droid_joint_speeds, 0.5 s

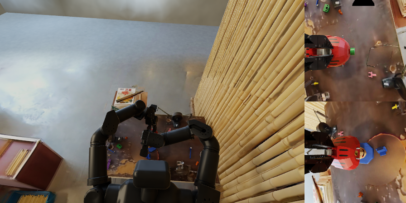R joints -109 -19 114 -120 19 29 81, 453 16 231, 54 -12 -83, 22 98 0, 29. L joints 66 169 57 -64 -173 54 61, 495 6 226, 0 0 -100, -22 -98 0, 17. Camera -99 -3 1261, 66 1 -75, 5 -100 2

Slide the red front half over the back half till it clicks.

[0.00, -0.01, 0.00, 0.00, -0.01, -0.03, -0.01, 0.59, 0.00, -0.01, 0.00, -0.01, -0.01, -0.02, -0.01, 0.70]
